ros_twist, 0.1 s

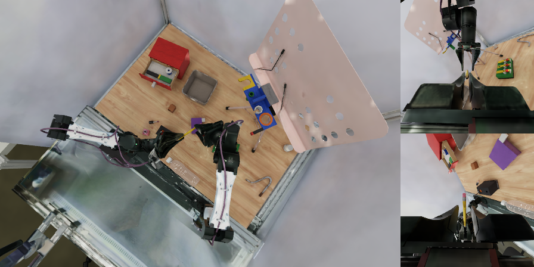R 290 -21 268, 25 72 -64, -40 -53 -75, 32. L 209 16 289, 61 -77 21, -42 -53 -74, 8. Camera 170 -107 1087, 13 8 -99, 60 -80 1

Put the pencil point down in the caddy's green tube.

right_twist: {linear: {x: 0.003, y: 0.002, z: -0.005}, angular: {x: 0.00, y: 0.00, z: 0.00}}
right_gripper: {position: 0.031}
left_twist: {linear: {x: 0.000, y: 0.000, z: 0.000}, angular: {x: 0.00, y: 0.00, z: 0.00}}
left_gripper: {position: 0.000}
